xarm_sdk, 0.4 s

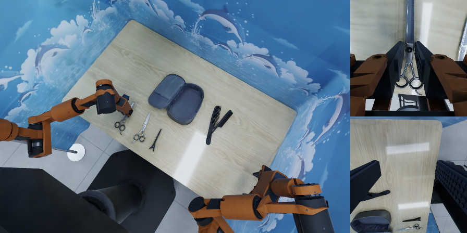R 366 -402 208, -4 0 -100, -100 0 4, 72. L 365 178 36, -1 -1 -100, 12 -99 1, 16. Camera 260 -154 996, 22 13 -97, 54 -84 0
right.set_servo_cartesian([365.7, -401.6, 207.8, 177.9, -0.2, -90.3])
right.set_gripper_position(844)
left.set_servo_cartesian([364.9, 177.6, 36.4, 179.7, 0.6, 6.9])
left.set_gripper_position(185)

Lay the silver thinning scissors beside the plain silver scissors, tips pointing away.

right.set_servo_cartesian([365.7, -401.5, 207.5, 177.9, -0.2, -90.2])
left.set_servo_cartesian([365.6, 180.8, 16.0, 179.9, 0.7, 6.9])
left.set_gripper_position(0)
